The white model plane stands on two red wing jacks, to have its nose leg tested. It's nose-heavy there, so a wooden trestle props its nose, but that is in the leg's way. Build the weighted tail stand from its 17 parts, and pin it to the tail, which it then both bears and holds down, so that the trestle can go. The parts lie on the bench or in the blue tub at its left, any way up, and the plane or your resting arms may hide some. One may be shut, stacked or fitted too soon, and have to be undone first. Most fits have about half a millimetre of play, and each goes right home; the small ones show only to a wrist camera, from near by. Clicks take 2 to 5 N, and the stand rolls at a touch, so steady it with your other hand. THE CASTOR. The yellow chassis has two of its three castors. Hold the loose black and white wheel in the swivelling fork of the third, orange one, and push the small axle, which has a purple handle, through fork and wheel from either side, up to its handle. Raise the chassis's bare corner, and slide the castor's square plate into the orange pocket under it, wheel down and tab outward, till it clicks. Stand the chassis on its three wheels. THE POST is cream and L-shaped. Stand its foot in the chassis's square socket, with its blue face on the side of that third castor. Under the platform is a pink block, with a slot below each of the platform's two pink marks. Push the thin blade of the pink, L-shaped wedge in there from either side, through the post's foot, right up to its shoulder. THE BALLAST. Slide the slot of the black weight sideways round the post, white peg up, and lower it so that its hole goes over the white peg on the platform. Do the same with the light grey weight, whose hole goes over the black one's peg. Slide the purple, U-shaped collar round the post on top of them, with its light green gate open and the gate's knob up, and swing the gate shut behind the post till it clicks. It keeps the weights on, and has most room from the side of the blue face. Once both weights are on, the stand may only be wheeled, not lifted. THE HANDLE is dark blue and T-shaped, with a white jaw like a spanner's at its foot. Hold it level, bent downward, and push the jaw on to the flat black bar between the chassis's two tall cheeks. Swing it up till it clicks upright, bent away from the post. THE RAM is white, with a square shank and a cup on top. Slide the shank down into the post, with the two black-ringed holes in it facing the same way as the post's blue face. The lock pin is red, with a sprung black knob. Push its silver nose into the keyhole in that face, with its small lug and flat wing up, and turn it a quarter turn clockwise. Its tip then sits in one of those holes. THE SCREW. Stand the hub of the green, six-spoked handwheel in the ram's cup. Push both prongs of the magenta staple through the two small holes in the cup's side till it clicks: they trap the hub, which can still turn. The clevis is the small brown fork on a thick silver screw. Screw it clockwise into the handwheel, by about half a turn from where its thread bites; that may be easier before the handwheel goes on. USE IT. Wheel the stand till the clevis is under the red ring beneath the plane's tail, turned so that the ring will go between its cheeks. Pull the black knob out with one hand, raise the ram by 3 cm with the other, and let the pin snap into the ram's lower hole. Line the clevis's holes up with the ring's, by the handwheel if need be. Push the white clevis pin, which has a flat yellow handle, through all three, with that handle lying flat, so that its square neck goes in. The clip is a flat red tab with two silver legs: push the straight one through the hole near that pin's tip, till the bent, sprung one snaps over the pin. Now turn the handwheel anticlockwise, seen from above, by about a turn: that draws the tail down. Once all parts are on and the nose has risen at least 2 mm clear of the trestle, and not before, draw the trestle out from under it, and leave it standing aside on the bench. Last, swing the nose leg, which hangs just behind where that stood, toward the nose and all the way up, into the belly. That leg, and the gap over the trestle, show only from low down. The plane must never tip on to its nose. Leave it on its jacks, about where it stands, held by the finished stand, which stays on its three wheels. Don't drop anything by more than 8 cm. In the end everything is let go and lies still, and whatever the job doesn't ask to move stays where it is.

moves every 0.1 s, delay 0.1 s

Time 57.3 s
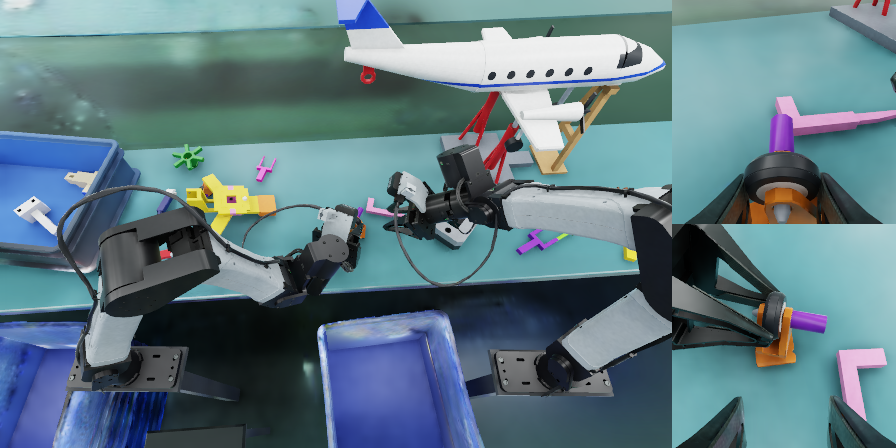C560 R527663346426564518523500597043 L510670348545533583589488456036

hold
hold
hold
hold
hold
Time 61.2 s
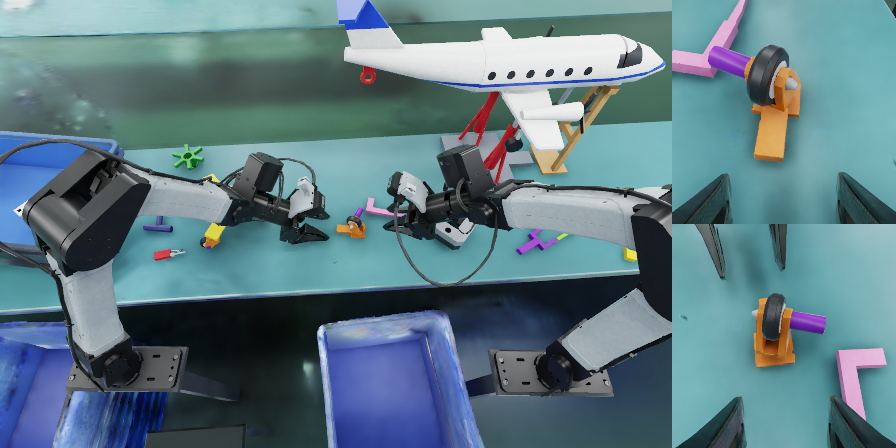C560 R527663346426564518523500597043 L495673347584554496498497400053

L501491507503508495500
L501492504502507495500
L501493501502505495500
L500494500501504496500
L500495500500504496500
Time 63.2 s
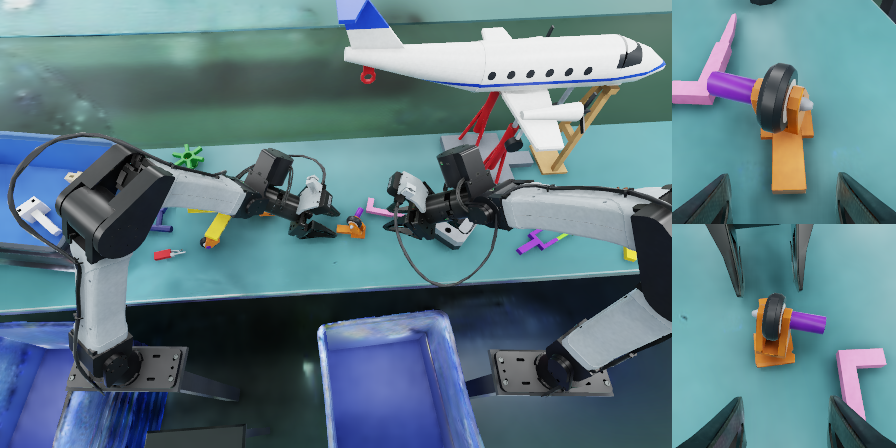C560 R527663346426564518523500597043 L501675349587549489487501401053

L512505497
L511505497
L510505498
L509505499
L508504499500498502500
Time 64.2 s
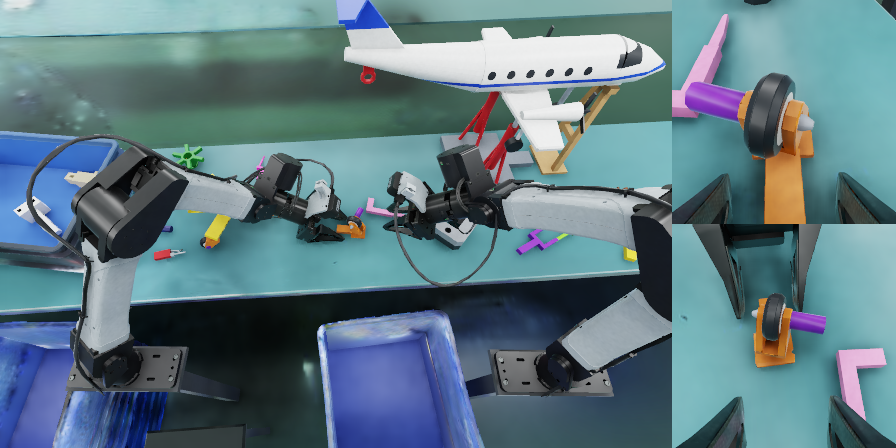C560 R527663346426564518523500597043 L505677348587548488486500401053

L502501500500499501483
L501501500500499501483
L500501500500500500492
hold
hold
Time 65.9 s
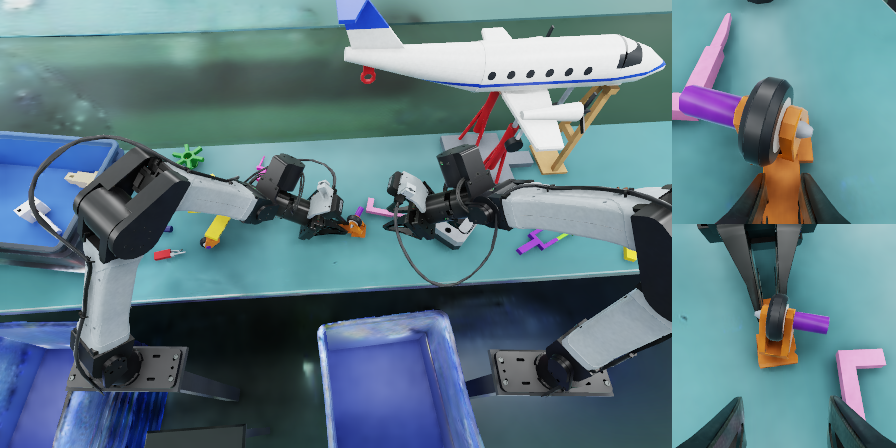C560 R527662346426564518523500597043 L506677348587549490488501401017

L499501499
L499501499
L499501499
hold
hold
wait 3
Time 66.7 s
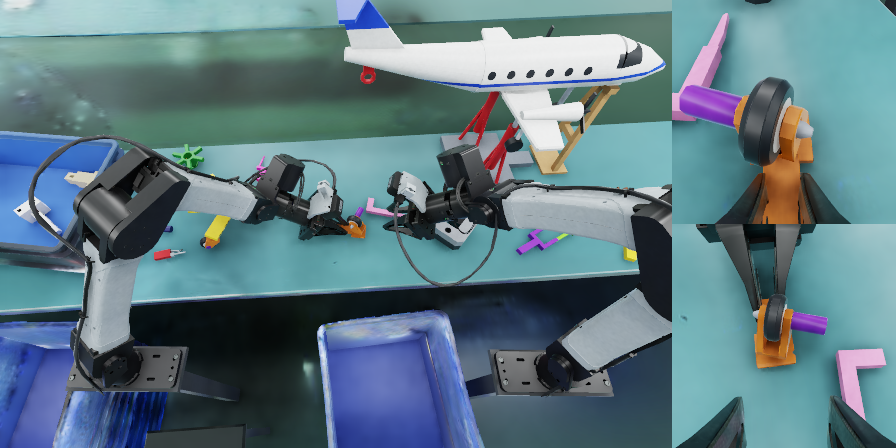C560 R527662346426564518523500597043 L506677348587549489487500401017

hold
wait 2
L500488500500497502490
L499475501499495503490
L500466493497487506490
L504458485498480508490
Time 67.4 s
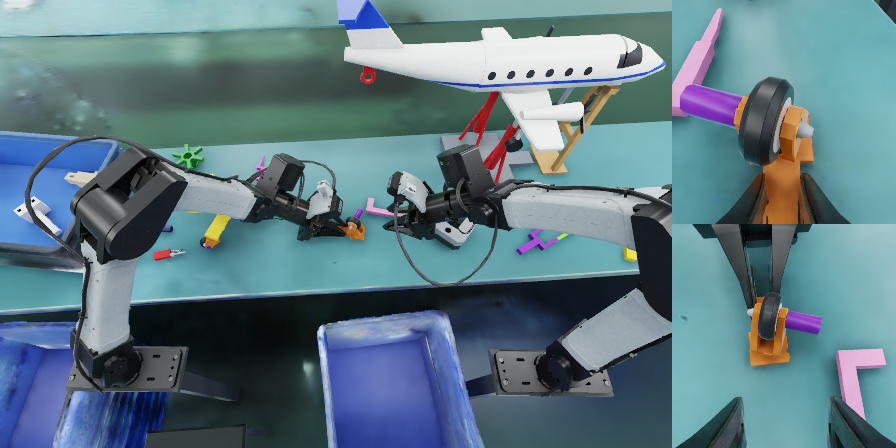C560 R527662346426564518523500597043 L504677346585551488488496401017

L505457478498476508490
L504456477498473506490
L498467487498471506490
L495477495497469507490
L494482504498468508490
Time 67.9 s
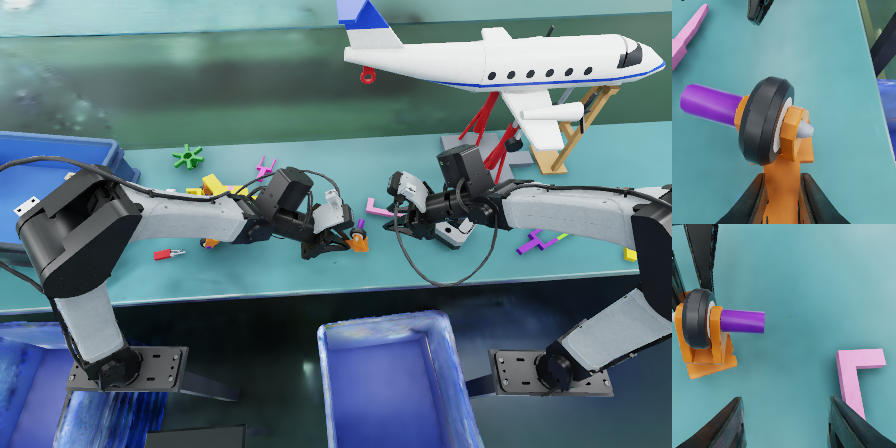C560 R527662346426564518523500597043 L506669334577563502512489401017

L494483508499468507490
L495479512502468505490
L496476514504468503490
L496472517506468502490
L497468519507467501490
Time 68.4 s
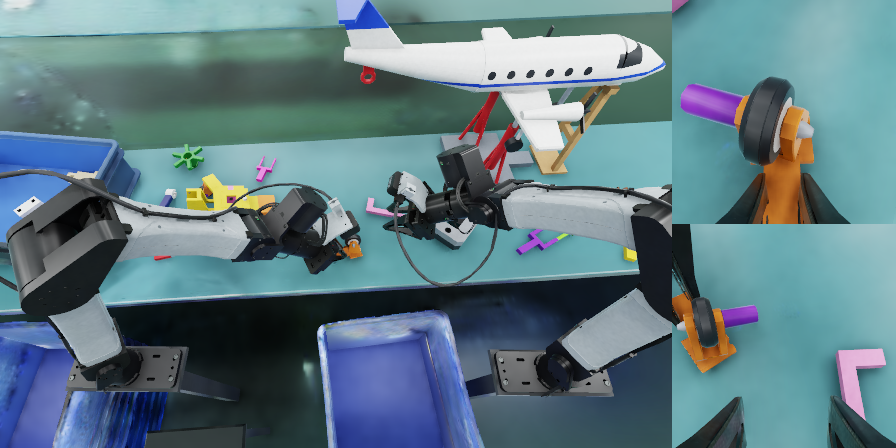C560 R527662346426564518523500597043 L503673331561577520544488411017

L496467521509467501490
L495466522510466500490
L495463521512466498490
L496461521514466496490
L498457520517467494490
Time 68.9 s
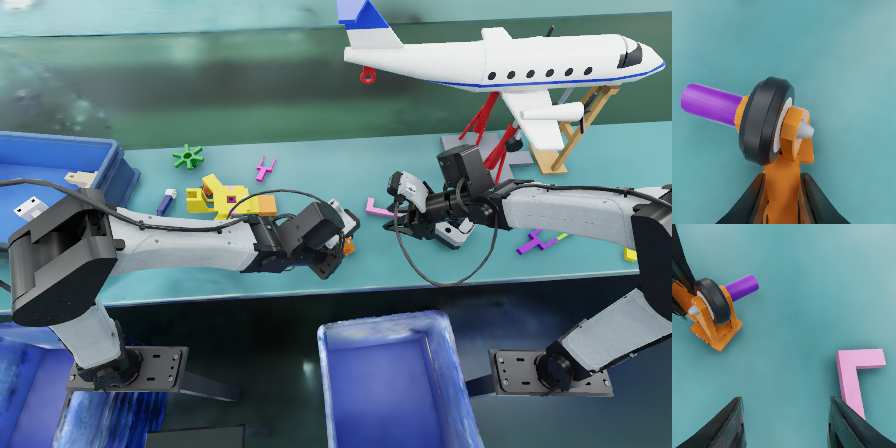C560 R527662346426564518523500597043 L500672332542582539571498429017

L498455520518467493490
L497456519519467492490
L498458519520468491490
L500463519521469489490
L502468519521470488490
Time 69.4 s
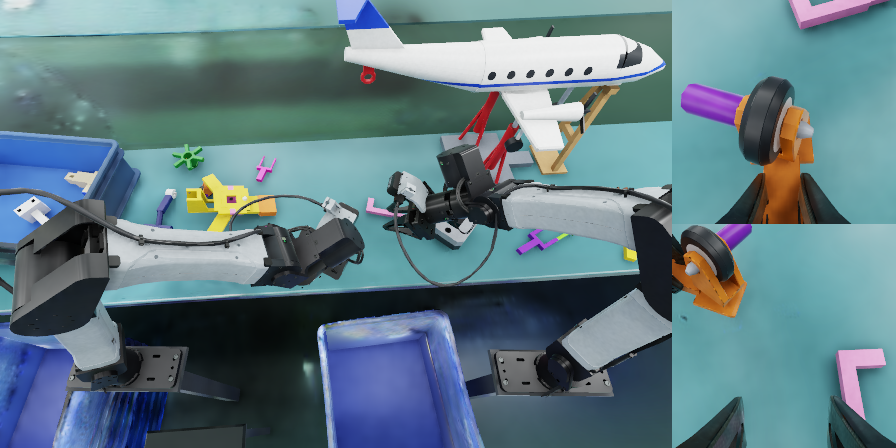C560 R527662346426564518523500597043 L500665334525574562589507455017

L506479522521470487490
L511489525521471485490
L507488521518477487490
L505489517515483489490
L507485515514487489490
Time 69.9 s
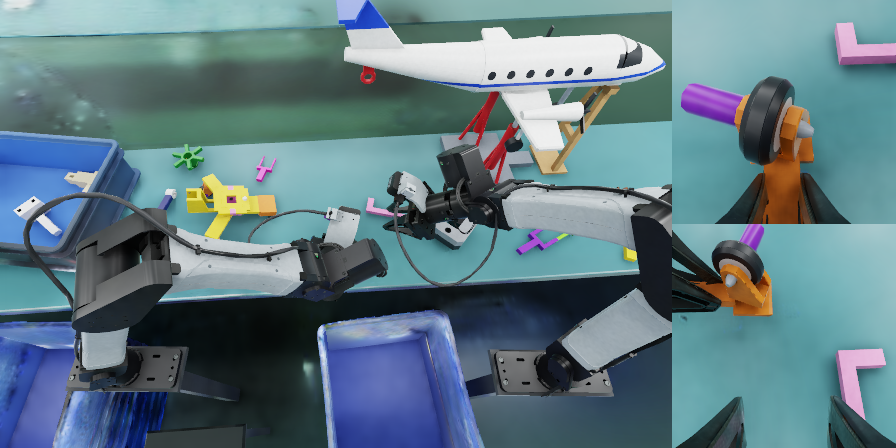C560 R527662346426564518523500597043 L501670339509563577598507482017

L510487514513489490490
L507490512511490492490
L507488510510491493490
L508484510510493492490
L508482510510493492490
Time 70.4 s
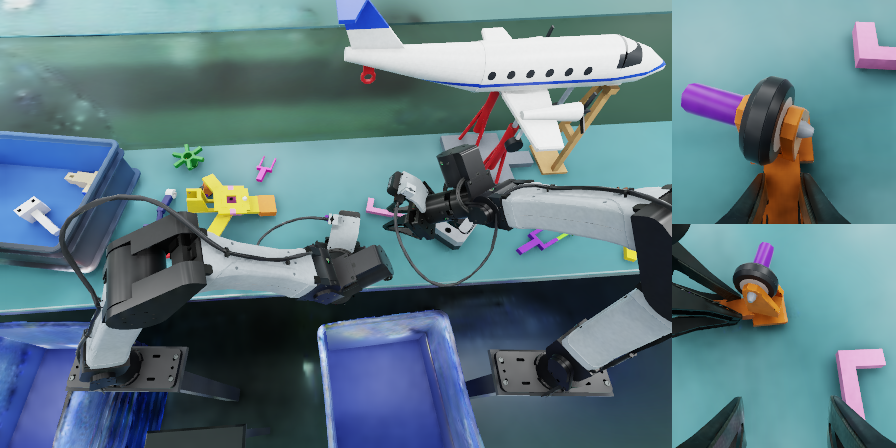C560 R527662346426564518523500597043 L503675341504559581599505491017

L507483509510494493490
L507484509510494494490
L506486508509494494490
L506485507508495494490
L505485506507495494490
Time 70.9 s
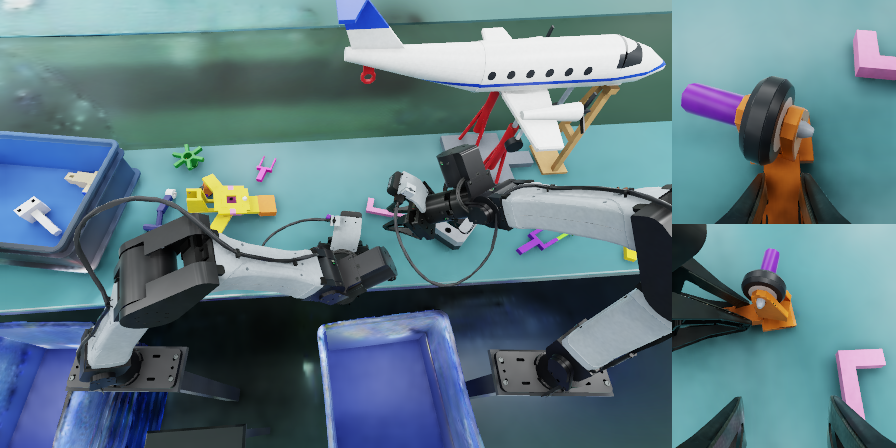C560 R527662346426564518523500597043 L504676343503556583600504494017

L504485505506496495490
L504484504506497495490
L504484504506497496490
L503484504506497496490
L503485504506497496490
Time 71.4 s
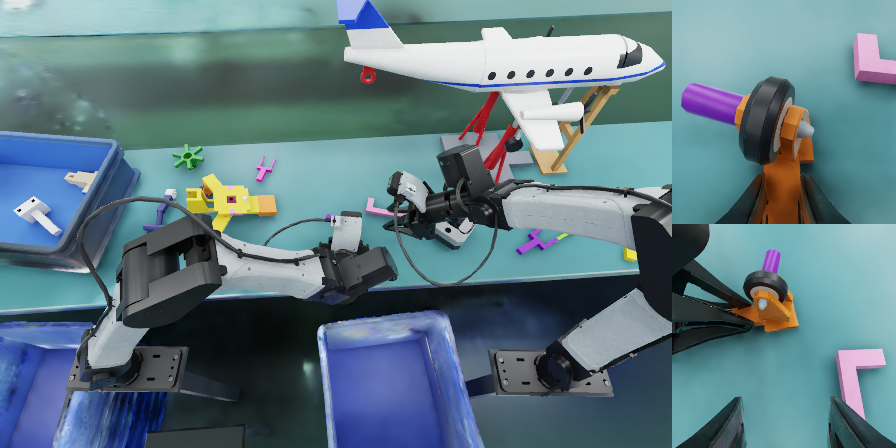C560 R527662346426564518523500597043 L504676343502555583600503495017

L503486503505498496490
L503489502503498497490
L502492501
L501494501
L499498500
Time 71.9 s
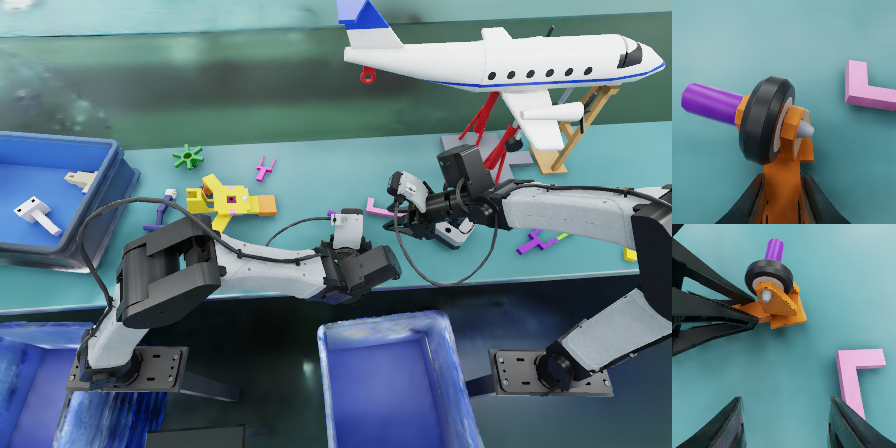C560 R527662346426564518523500597043 L505673344502551586600499498017

L498499499
hold
hold
hold
hold
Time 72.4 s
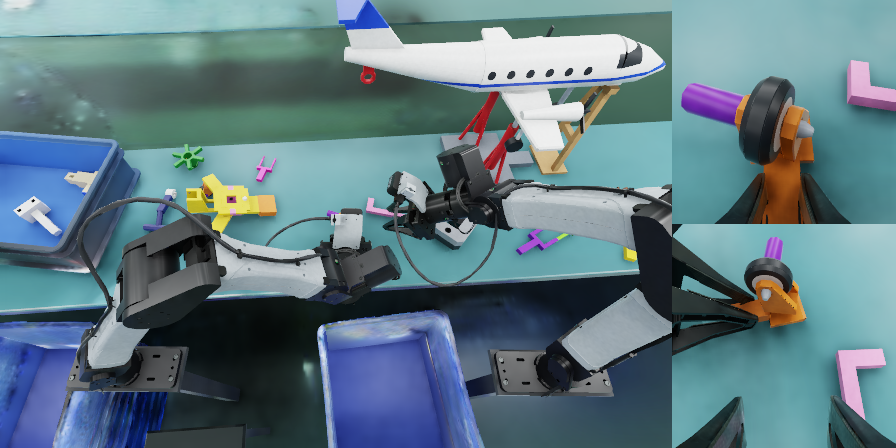C560 R527662346426564518523500597043 L505673344502551586600499498017

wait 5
L501501500
L501504500
L501507499
L501510499
L501510499
L500513499
L500517499
L499518499
L497518498499501503490
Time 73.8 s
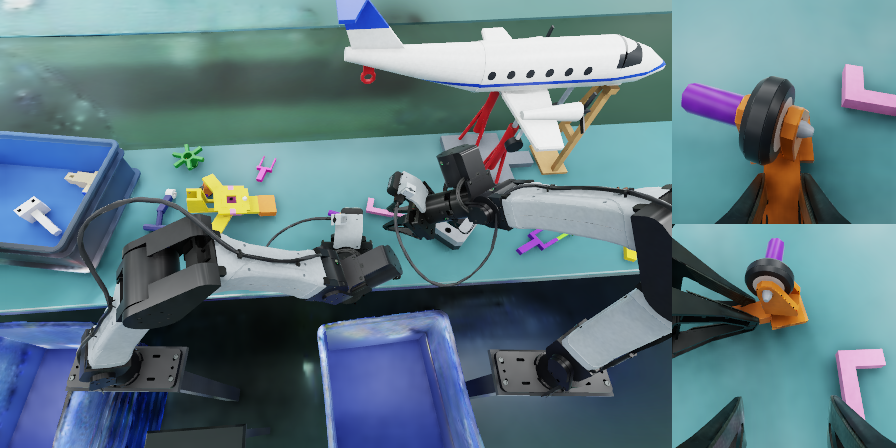C560 R527662346426564518523500597043 L506673345503550586600497498018

L496519498499501504490
L496519498499500504490
L497518498499500504490
L497518499499500504490
L497517499499500504490
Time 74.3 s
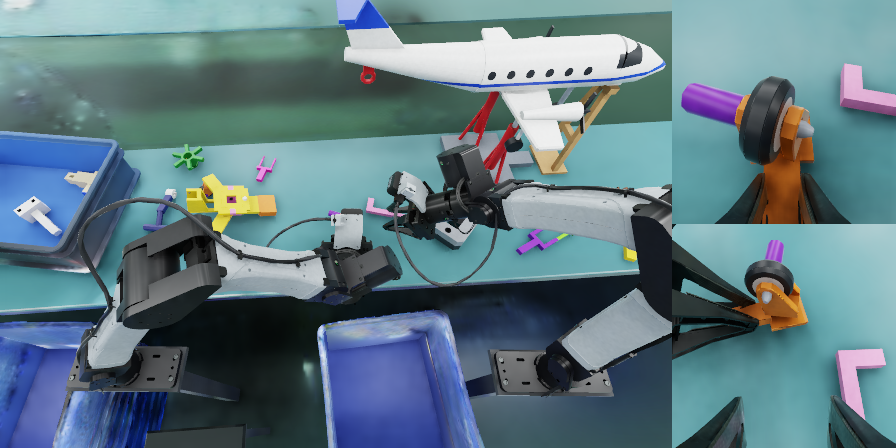C560 R527662346426564518523500597043 L506673344503550586600497498018

L497513499
L498506500
L499502500
hold
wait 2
L499501500500500500514
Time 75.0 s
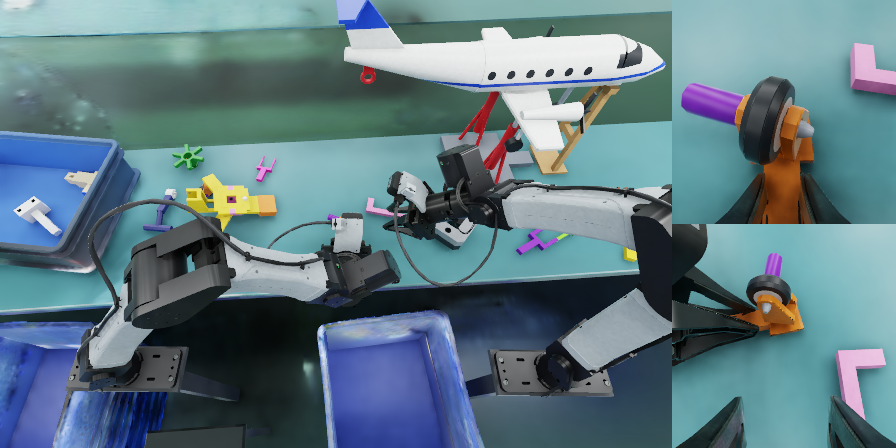C560 R527662346426564518523500597043 L505677344502551586600500498017

L500501500500500500511
L499501500500500500507
hold
hold
hold
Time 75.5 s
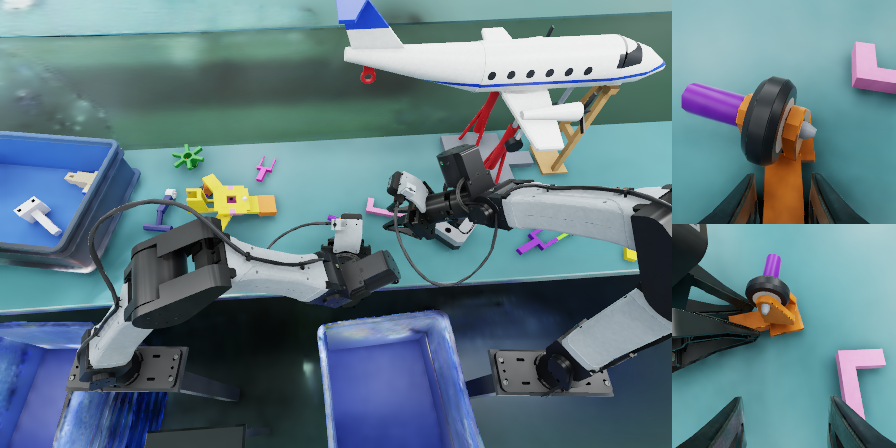C560 R527662346426564518523500597043 L505677344502551586600500498028

L500500500500500500521
L500500500500500500521
L500500500500500500510
hold
hold
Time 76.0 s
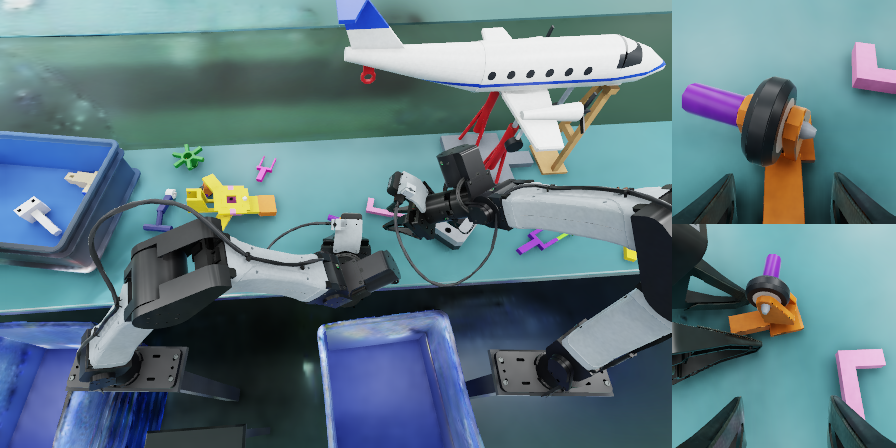C560 R527662346426564518523500597043 L505677344502551586600500498048

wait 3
L497493487500499501500
L494487475
L497480467500500500500
L502475465499502498500
L498470478497503499500
L492465492496503501500
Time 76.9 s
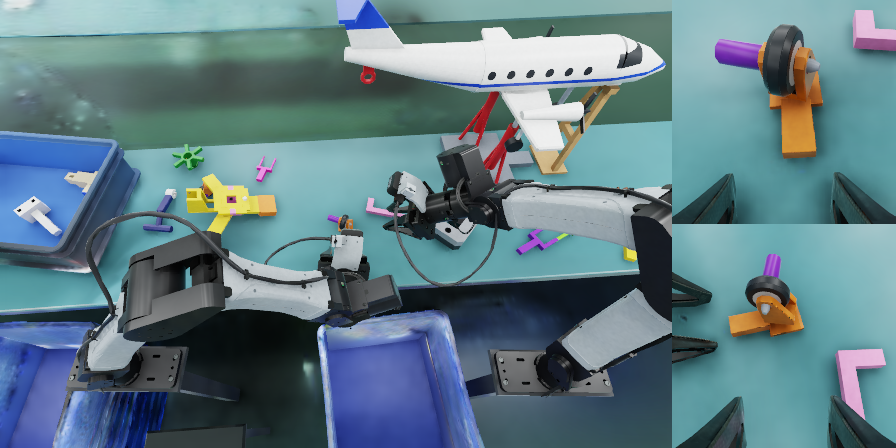C560 R527662346426564518523500597043 L503676333499551586600508497048

R497499502501507501509 L481460500494505505540
R494499504502513502509 L473459502492508509540
R497503501500516501500 L473465504492508510529
R498509492496520500500 L472469505490509512510
R498507492497524501500 L468473504487511515505
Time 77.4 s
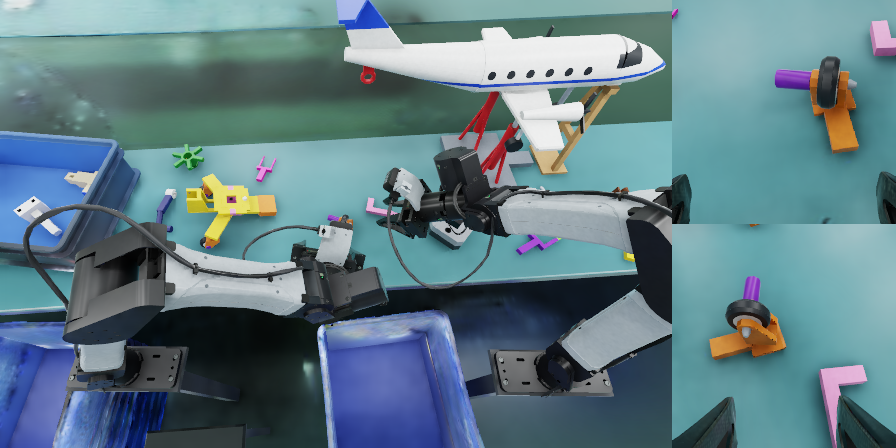C560 R524662349426561528532496595051 L494665332498556583598519490095

R500504494498522501500 L474478503489510511500
R501507494497525501500 L477479506487511510500
R501508494498528501500 L475482507484512512500
R499510490498531501500 L471483510481514513500
R501511491499534501500 L473482511480516511500
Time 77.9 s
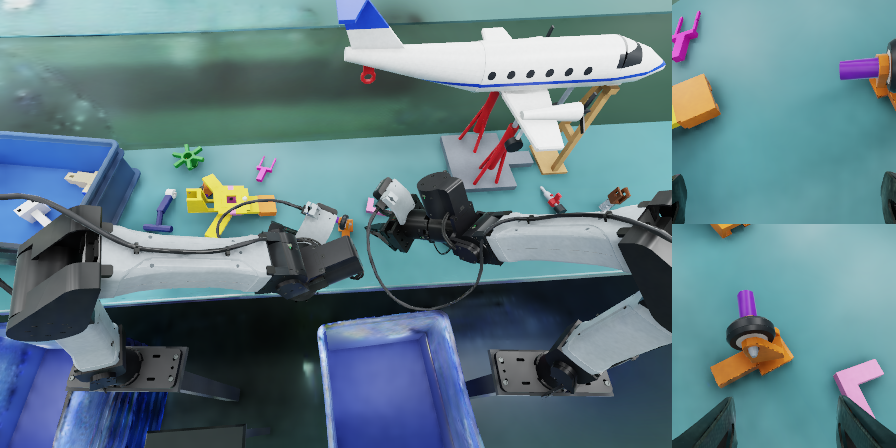C560 R518663345433559545554496584051 L482660335493568573591535476097

R503511495500535502500 L475483509479518509500
R505513496500535502500 L477484507478520507500
R508518496499535500500 L479482506477521504500
R506515497500534500500 L482479506478523501500
R503508500502534502500 L486473506480525497500
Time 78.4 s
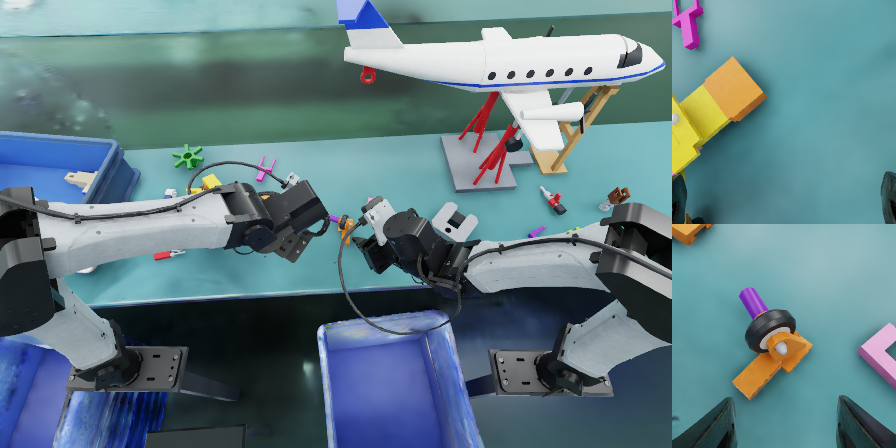C560 R514668339452559565578496562051 L467657341491584553579539453097

R499502501505533504500 L490467506481526493500
R499500500506533504500 L491463505484528490500
R499500499506533504500 L492462505486529488500
R498498498507532506500 L491463504488530486500
R497496498508532507500 L492463504490531484500
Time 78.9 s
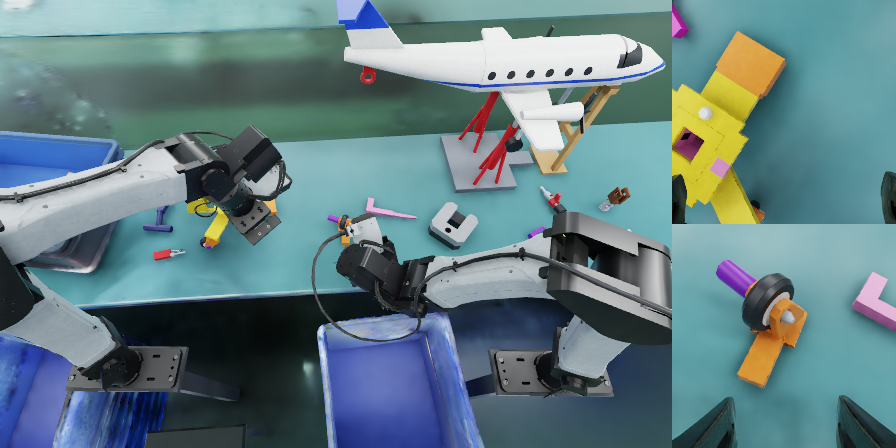C560 R511672336478560577594492533051 L456652344501595531565523427097

R489495498509529509500 L492466507493532483500
R479492499510526512500 L493468509496532481500
R484491501509518511500 L493479515500531482500
R493491502508512510500 L492489519502530482500
R502493503506508506500 L496493518503526484500
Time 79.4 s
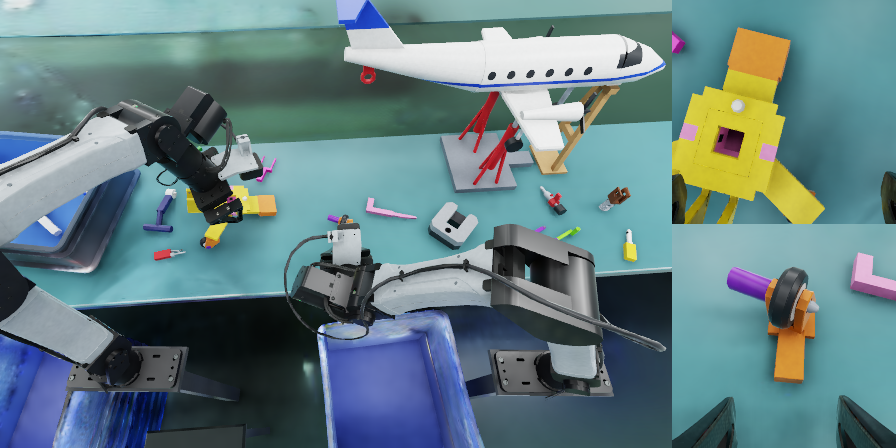C560 R504673334498556583600495506051 L446648350520596517544506410097

R504496502505505502500 L497502514501521488500
R503497501504504500500 L498506509500516490500
R503498501504503500500 L497505508500511491500
R501498500503502500500 L497504506500508491500
L498504504499507492500
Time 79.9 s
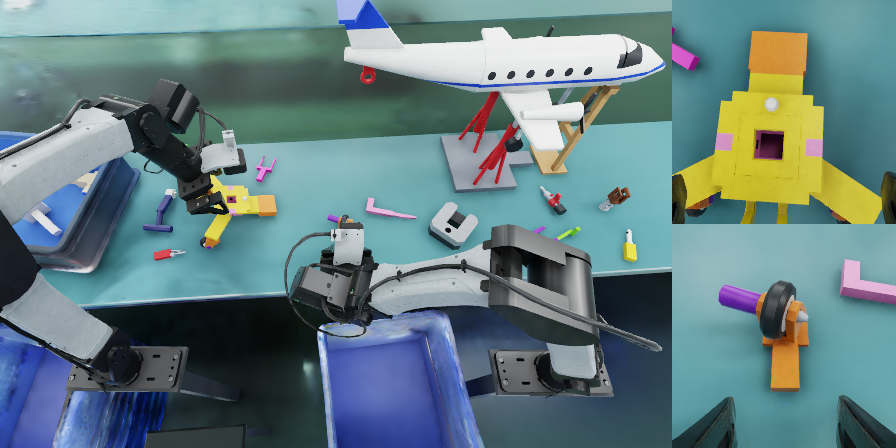C560 R505672335500553585600499501051 L440652357530594513528504404097

L500504502498506493500
L501502502499505493500
L501501502499504493500
L501500502499503493500
L501501502499503493500
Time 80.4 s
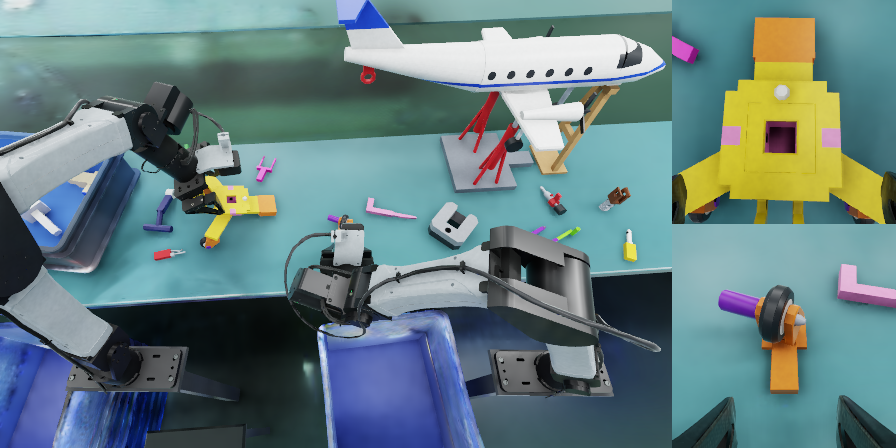C560 R505671335501551586600499500051 L437655358532594511525502403097

L502500501499503493500
L503499500499503494500
L505497500500503494500
L506496499500503494500
L506495499500502494500
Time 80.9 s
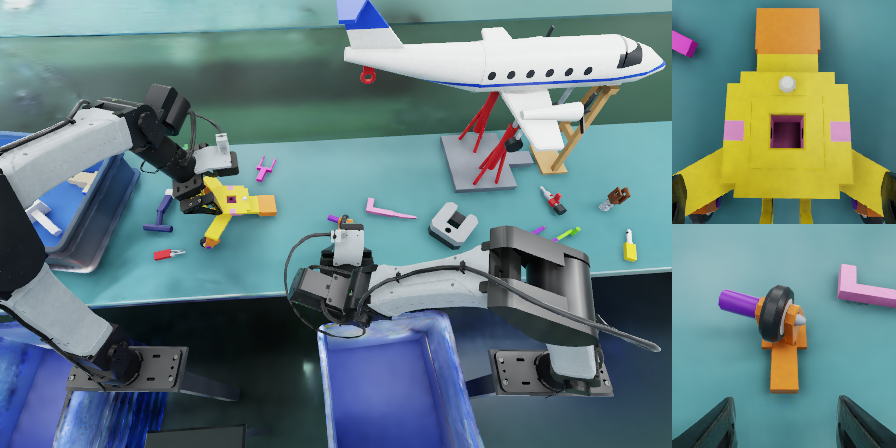C560 R505671335501551586600499500051 L436656359533594510524502403097

L506495499500502494500
L506495499500502494500
L505496499500501495500
L503497499500501496500
L502497500
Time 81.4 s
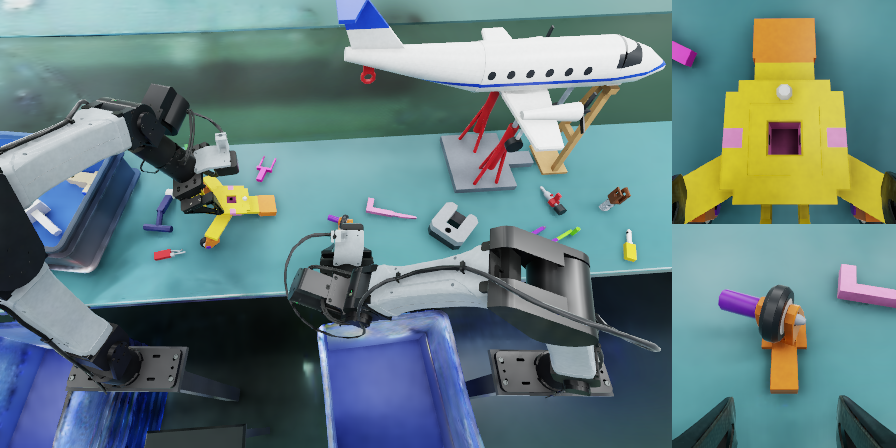C560 R505671335501551586600499500051 L437656359536593509523501403097

L501497500
L500498500
L500498501
L499498501
hold
L499498501
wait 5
R499504509501501501500 L504502502
R498508517502502501500 L508506503501501500500
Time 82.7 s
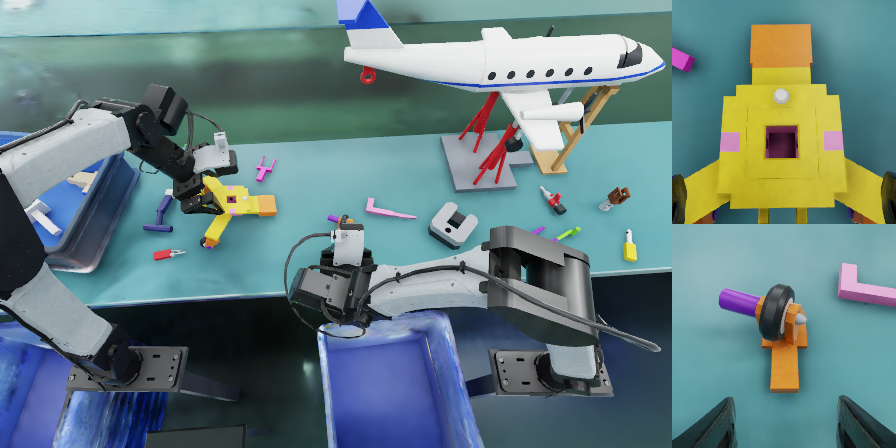C560 R504671335501551586600499500051 L437656359538592509522500403097

R499512522 L509510503
R503512524 L508514500
R506511524 L508518497
R506510520 L507521495496500501500
R506508514 L506520495496500501500
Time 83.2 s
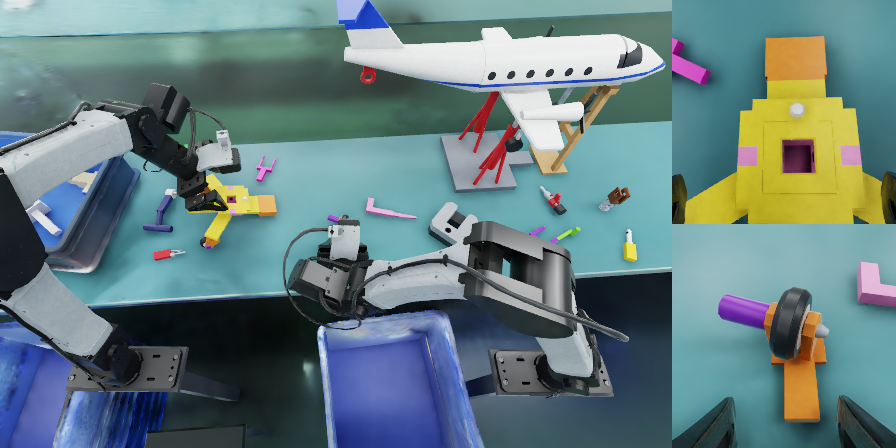C560 R502676341500550587600501499051 L439656361539591513521505402097

R507507510 L506521495495499501500
R507506509 L507520495495499501500
R508505508 L506520495495499501500
R509506507 L506520494495499502500
R509505505 L506520494495500502500
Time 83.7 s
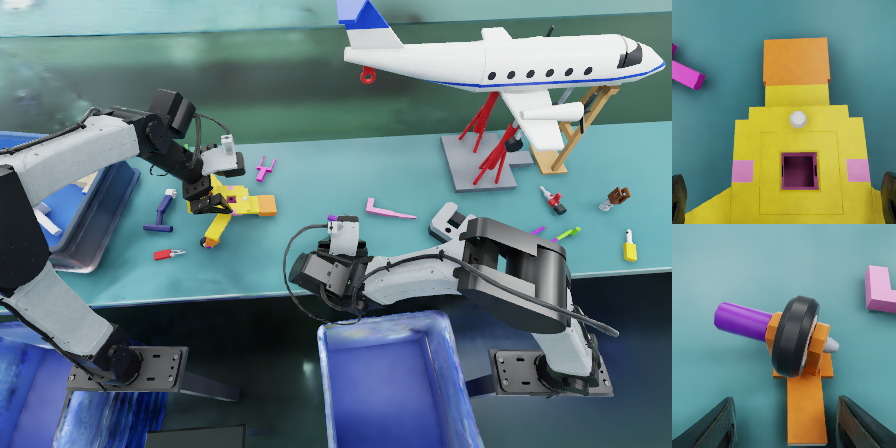C560 R502677343500550587600501500051 L440659362540591513521505402097

R509506504 L506520494495500502500
R509505504499502498476 L504520494495499502500
R509505504499502498476 L503519494495499502500
R508505504499501498469 L503517494495499502500
R506504502499501498480 L503515494495499502500
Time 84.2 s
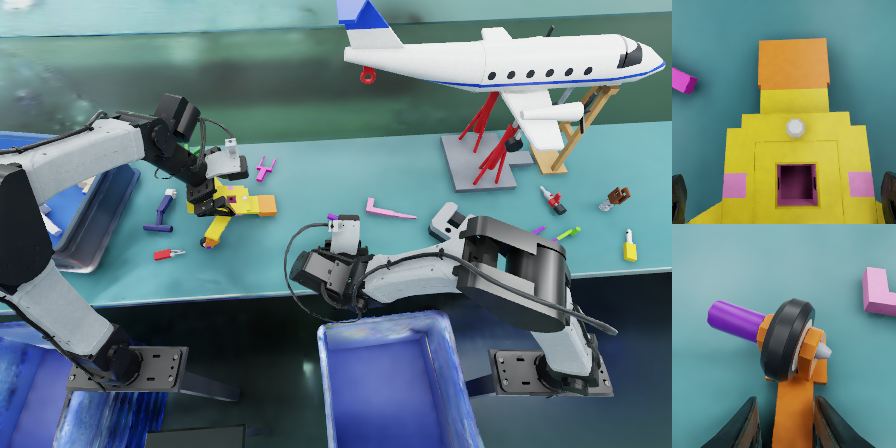C560 R503677344501550587600500499023 L441662361540591512521504402097

R505504500499500498490 L503514494495499502500
R504504499499500499491 L503513494496499502500
R504504499499500499491 L502513494496500502500
R504504499 L502513494496500502500
R504504499 L501511496496499502483
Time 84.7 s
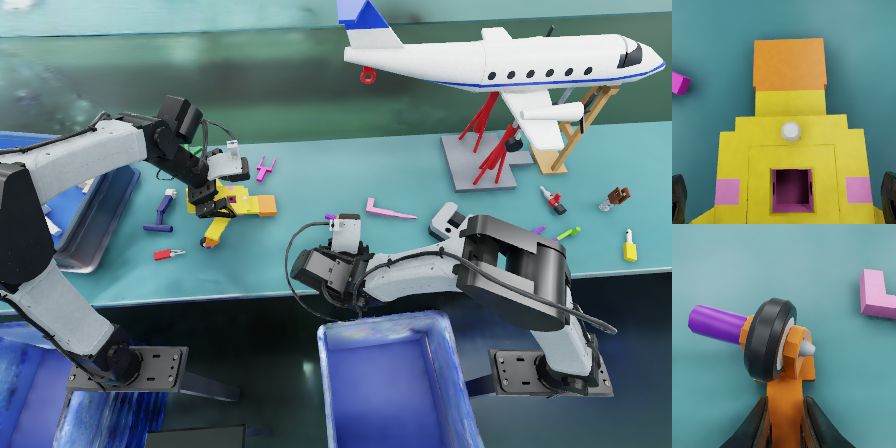C560 R503677344501550587600500499018 L442663361540591511521503402097

R503503499 L500507498498499501483
R503503499 L500503499499499501491
R503503499
R502503499
R501503499
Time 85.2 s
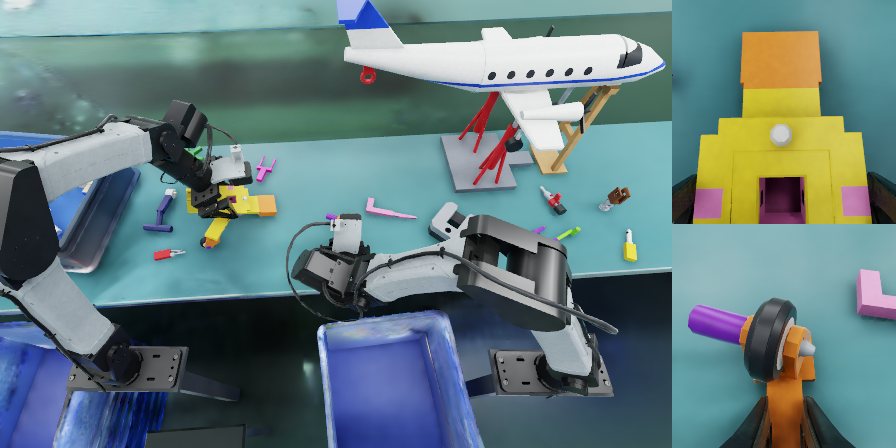C560 R504677344501550587600500498018 L442665360538592509522500402081

R500503499 L500500501500500500484
R500503500 L500500500500501500484
R500502500 L500500501500501500489
R501502500 L500500501500500500489
R501502500 L500499501500500500489
R501502500
R501502500
hold
R500502500
hold
R500502500
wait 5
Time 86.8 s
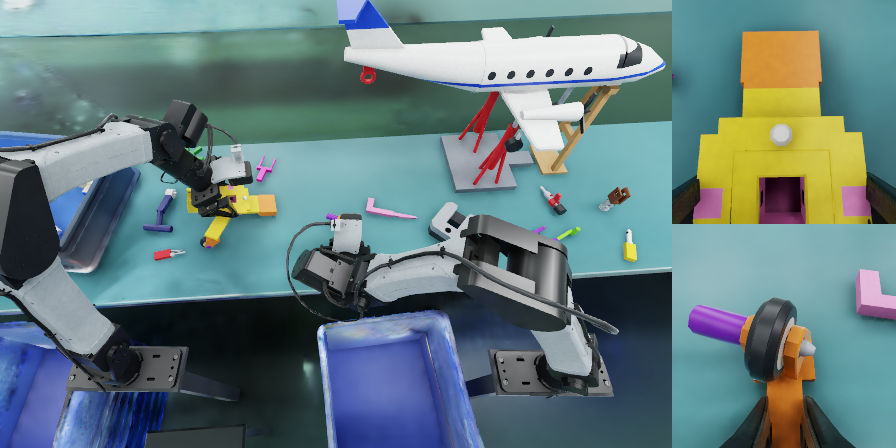C560 R504677344501549587600500498018 L442665360538592509522500402076

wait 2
R500489499499499500490 L501485499501501499490
R499476498497498501490 L502470499502502498490
R500466495494495508490 L512463503511505495490
R496456492492492519490 L522458509521507490490
R497451490492490524490 L529456505527510488490
R495446490493489528490 L530459493526512487490
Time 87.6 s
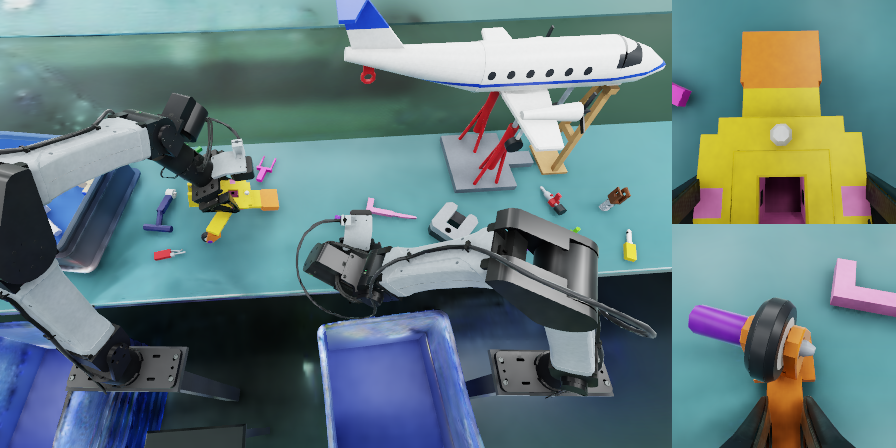C560 R510676342497560580600502502018 L445660362540590515519507402076

R495442491494490528490 L530466486524513487490
R496441492495490528490 L530470484523514487490
R496442492495491528490 L529470482522514488490
R497443491495490528490 L529468482523514487490
R496442491495490529490 L529468482524514487490
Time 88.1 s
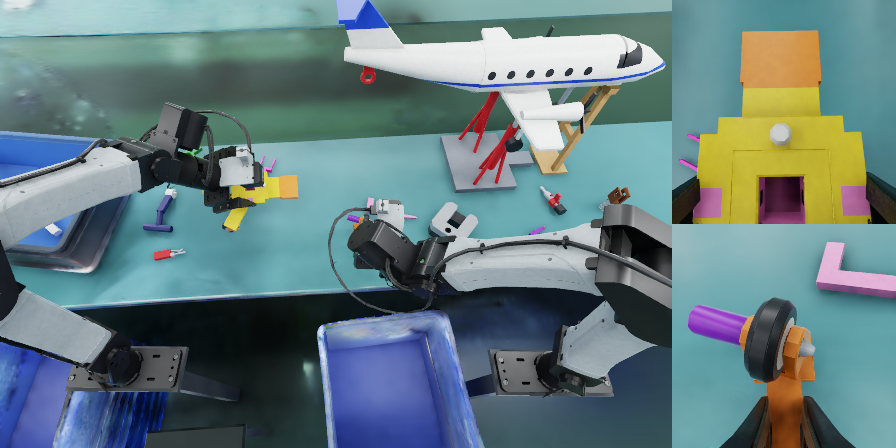C560 R516667337472570566595529510018 L457652360555576535508537407076

R497442491495490529490 L529468481524515487490
R497441490495490529490 L528469480523515488490
R497441490494490530490 L527469481524515488490
R497441490494490530490 L527469480524514488490
R498441489494490530490 L526469480524514489490
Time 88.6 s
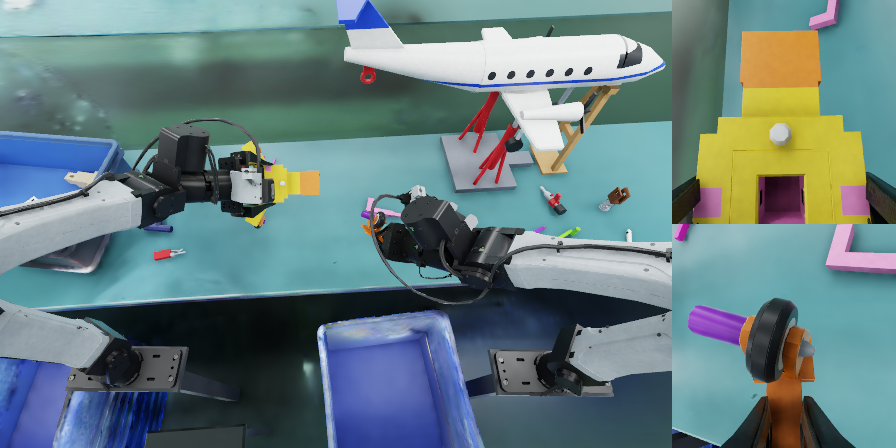C560 R521657333447569550583555511018 L468645357571554545501563422076

R499441488494490530490 L525469479523514489490
R500441487494490530490 L524469480524514489490
R501441486494490529490 L523470480524514489490
R501440486495489529490 L523474479524514490490
R503440486495489529490 L524480479522514491490
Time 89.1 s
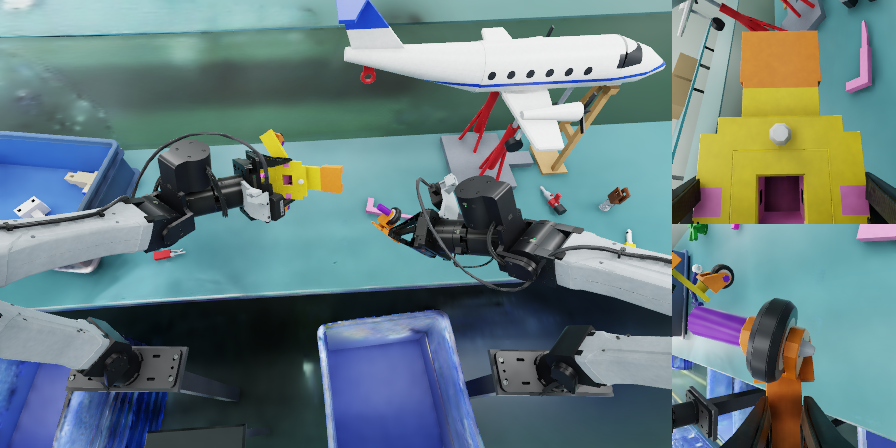C560 R527646329425557534562578505018 L479635353584528546502584445076

R504441485495488529490 L524486479521514492490
R505441484495488529490 L523487479521513493490
R505442484496488527490 L521486480521513493490
R502450486499490521490 L513489483516510495490
R502454487500491518490 L511489485514509495490
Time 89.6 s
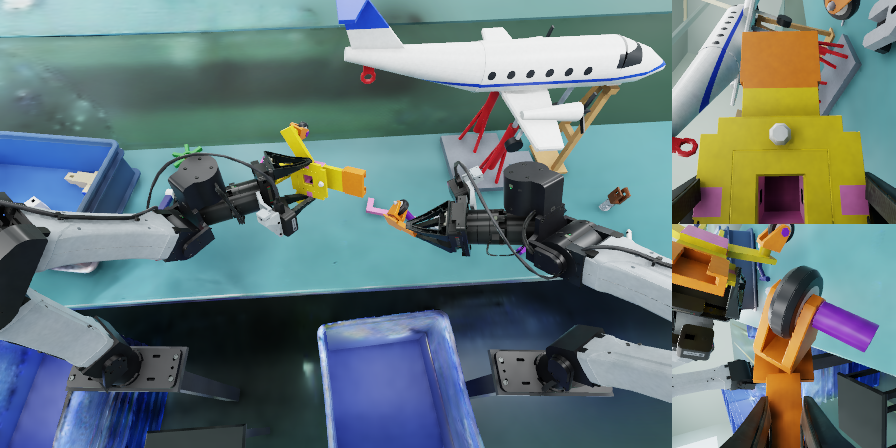C560 R532635326409536520536593496018 L490630348593507537506595469076

R504457489501493517490 L512486485515508494490
R505457492502495516490 L513486485515508494490
R503461492504496513490 L510487487512507496490
R500467495504497510490 L508486490510505496490
R498471499505498508490 L508482492511505495490
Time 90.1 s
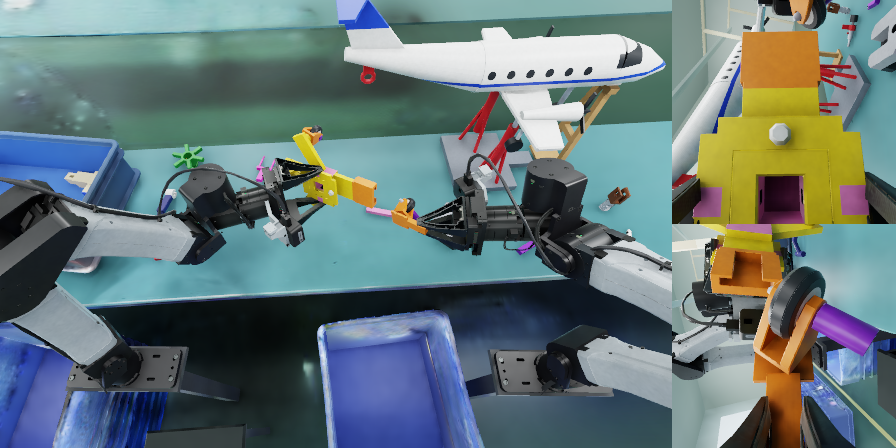C560 R534629324403523511522597489018 L494631345595499530507598480076

R497473502506499507490 L510480493511505494490
R496477504506500506490 L510480494511505494490
R496479505506500505490 L511478494511505494490
R496479505506501505490 L509478494510504494490
R497478504507501505490 L506478494509503495490
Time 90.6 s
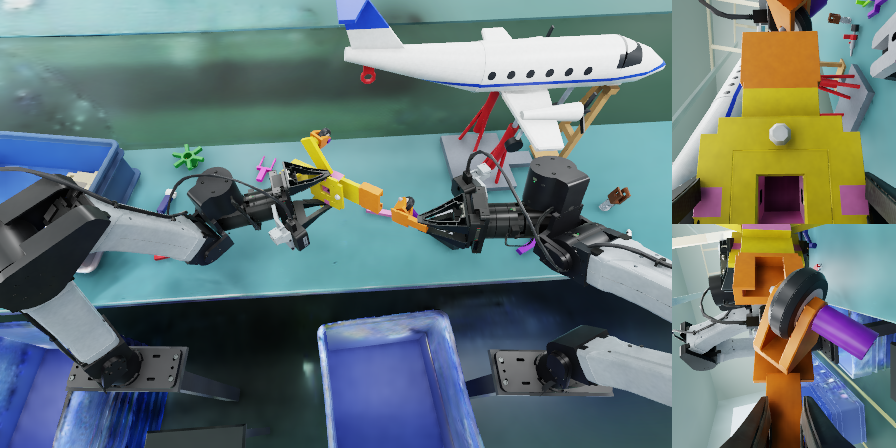C560 R534627324402519509518598487018 L498632344597496525508599485076

R497478502507501504490 L503478495508502495490
R498479502507501503490 L502477496507502495490
R497479502508501503490 L502477496507502495490
R497479502508501503490 L502477497507502495490
R497479502508501503490 L501480497506501496490
